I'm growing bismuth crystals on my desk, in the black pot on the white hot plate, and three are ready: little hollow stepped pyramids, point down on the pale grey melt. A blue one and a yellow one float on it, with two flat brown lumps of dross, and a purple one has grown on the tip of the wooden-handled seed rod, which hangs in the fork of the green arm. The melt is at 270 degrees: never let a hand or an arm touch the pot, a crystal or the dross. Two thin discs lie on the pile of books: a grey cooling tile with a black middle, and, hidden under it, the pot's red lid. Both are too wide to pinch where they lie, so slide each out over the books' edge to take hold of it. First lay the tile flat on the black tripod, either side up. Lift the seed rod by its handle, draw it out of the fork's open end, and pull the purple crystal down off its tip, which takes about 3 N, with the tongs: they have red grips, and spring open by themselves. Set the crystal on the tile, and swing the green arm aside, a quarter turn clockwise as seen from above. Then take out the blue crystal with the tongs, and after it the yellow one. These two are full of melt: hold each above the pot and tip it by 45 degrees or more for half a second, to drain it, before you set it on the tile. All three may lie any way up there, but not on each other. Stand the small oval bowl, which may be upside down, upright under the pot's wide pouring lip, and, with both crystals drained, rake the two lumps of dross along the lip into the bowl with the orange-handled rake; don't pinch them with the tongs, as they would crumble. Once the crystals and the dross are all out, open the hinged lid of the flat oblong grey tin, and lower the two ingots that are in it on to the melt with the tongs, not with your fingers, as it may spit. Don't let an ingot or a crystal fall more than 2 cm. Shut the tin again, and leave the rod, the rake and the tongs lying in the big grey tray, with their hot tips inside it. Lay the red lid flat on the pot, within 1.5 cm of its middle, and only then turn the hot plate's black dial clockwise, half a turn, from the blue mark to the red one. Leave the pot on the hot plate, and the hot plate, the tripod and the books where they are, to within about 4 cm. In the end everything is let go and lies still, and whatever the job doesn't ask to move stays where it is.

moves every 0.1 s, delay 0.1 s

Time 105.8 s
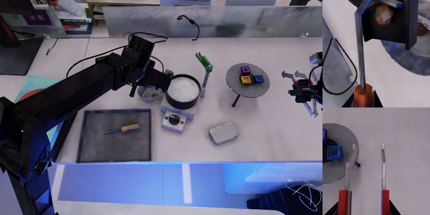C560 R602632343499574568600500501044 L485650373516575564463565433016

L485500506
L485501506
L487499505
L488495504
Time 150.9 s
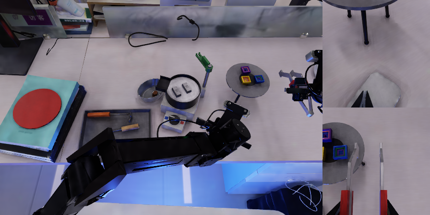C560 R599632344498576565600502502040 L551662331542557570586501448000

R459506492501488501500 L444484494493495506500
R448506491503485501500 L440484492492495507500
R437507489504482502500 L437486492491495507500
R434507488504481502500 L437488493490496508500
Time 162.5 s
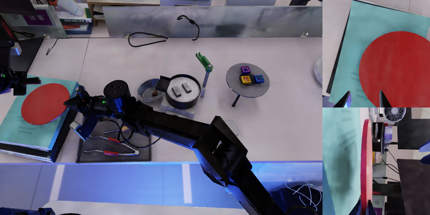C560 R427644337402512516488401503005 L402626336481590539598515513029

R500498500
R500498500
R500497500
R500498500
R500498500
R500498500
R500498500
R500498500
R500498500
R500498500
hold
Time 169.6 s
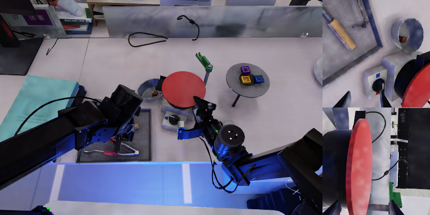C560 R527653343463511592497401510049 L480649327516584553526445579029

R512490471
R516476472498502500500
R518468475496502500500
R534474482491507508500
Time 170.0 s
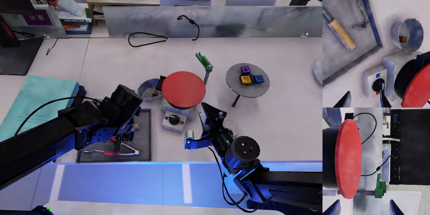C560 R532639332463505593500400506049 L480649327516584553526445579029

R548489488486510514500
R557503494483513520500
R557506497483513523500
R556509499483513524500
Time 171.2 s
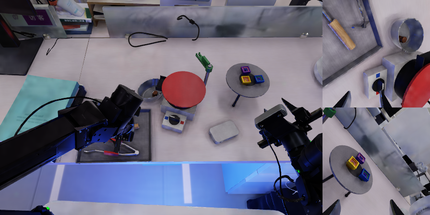C560 R577631329491519598562424521049 L480649327516584553526445579029

R499506499
R500506499
R500506499
R500507499
R500506499
R500506499
R500507499
R500507499
R500506499
R500506499
R500507499
R500507499
R500506499
R500506499
R500507499
R500507499
R500506499
R500506500
R500507499
R500506499
R499506499
R499506499
R500506499
R501506499
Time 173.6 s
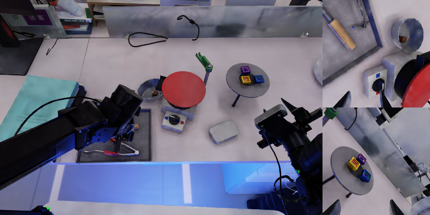C560 R577630329491519598562425521049 L480649327516584553526445579029

R500507500
R500507499 L509505503
R500506499 L519510506
R500505499 L530514509
R500506499 L535514512
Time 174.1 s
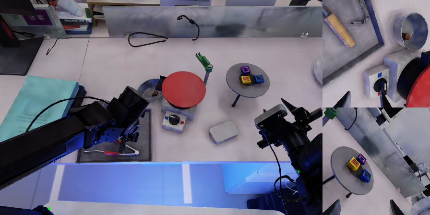C560 R577631329491519598562425521049 L487654329515584552528446580029

R500506499 L538515513
R500507499 L537515512
R501507500 L537515512
R501507500 L537516513
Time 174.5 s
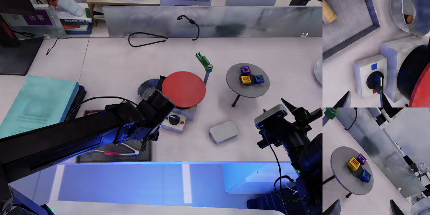C560 R577631329491520598562425521049 L502661333515584552528446579029

R500506499 L531515512
R500505499 L525514511
R500505499 L515513512
R500506499 L509514512
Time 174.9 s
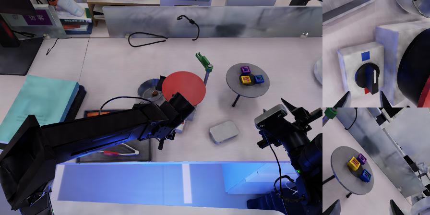C560 R577631329491520598562425521049 L510667336515584552528446579029

R500506499 L504513511500499498494
R500506499 L504511510500499498494
R500506499 L503507507500500498481
R500506499 L503504505500501499483
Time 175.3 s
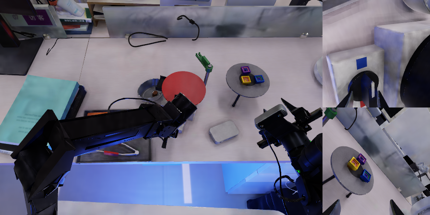C560 R577631329491520598562425521049 L512671340516583554525444579015

R501505500 L501504500499501500491
R501505500 L500504499498501501495
R500504500 L500504499500509506495
R500504499 L500504499502517511495
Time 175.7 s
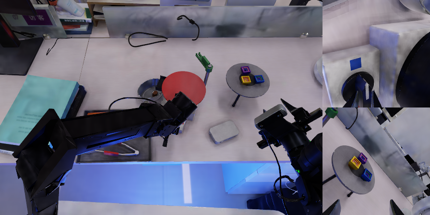C560 R577631329491520597562425522049 L512671340516583553528444578014

R500504499 L500504499505530519490
R500504499 L501504499507538525490
R500504500 L501505499508544528490
R500505500 L500505500508546529490
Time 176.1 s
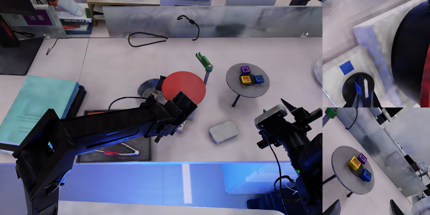C560 R577631329491521597563425522049 L512670340516583554575454548013

R500504500 L501505500508547530504
R500503499 L502506499508547530500
R500503499 L502506499508547530500
R500503500 L501506499508546530500
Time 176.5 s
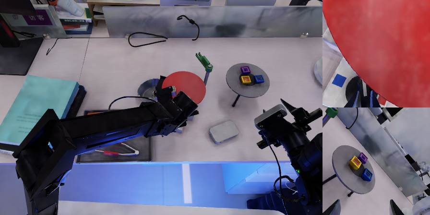C560 R577631329491520597563425522049 L512671339517582554598480500012

R501503500 L501506500508546529500
R501503500 L501506500508546529500
R500503500 L501505499508546529500
R500503500 L501505499508547530500
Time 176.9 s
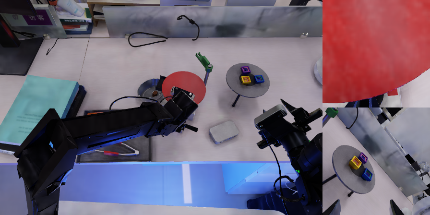C560 R577631329491521597563425522049 L512672339518582554584516448011

R500502499 L501504499508547530500
R500502499 L500504499509547530500
R500503500 L500504499509547530500
R500503500 L500504499509547531500
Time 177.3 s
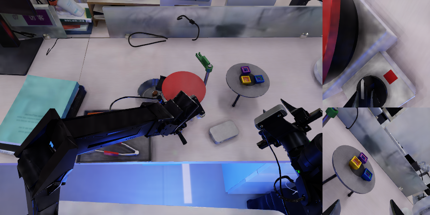C560 R577631329491521597563425522049 L512672339519583553532546417013

R500503500 L500504499508543529490
R500502500 L499505499507540527490
R500502500 L499505500505530520490
R501502500 L499505500504522515490
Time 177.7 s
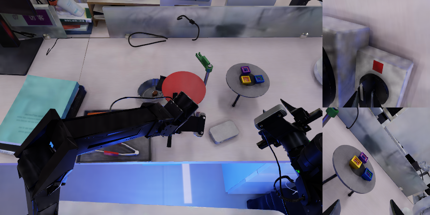C560 R577632329491521597563425522049 L511672339519583552476555420013

R500502500 L500505499502512508490
R500502500 L500505499501507504490
R500502500 L499504499499501501514
R500502500 L499502498498498498511
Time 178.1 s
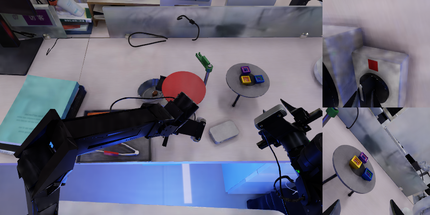C560 R577632329491521597563425522049 L511672339519583553468556423015

R500502500 L499502498498497498508
R500502500 L500500499499498498500
R500502500
hold
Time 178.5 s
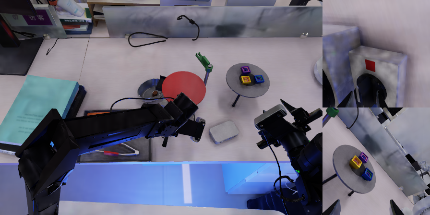C560 R577632329491521597563425522049 L511673339518583552470555422023

hold
hold
hold
hold
hold
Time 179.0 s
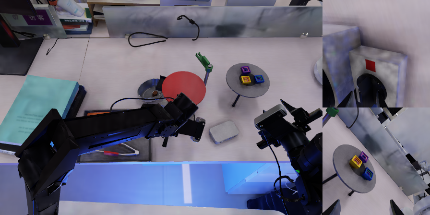C560 R577632329491522597563426522049 L511673339518583552471555422023

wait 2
L498491493
L496483488
L495470481499498499510
L495463478499496498510
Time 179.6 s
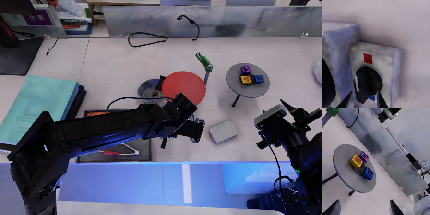C560 R577632329491522597563426522049 L509666333519584550472554421030

L493460476499493497518
L493460477500492495514
L493469482500493496511
L495476488500495498505
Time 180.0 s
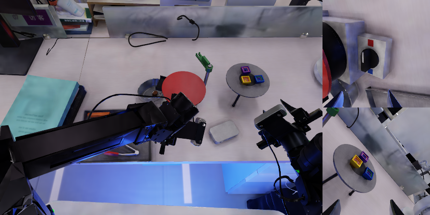C560 R577632329491522597563426522049 L507654325520584550480554418047

L497488495501497500500
L499494499
L500496502
L500497502
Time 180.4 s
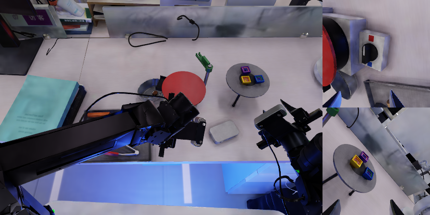C560 R577632329491522597563426522049 L506651324519584550482553417049

L500497502
L500497502
L500497502
L500497502
L500497502
L500497502
L501497502
L501498501
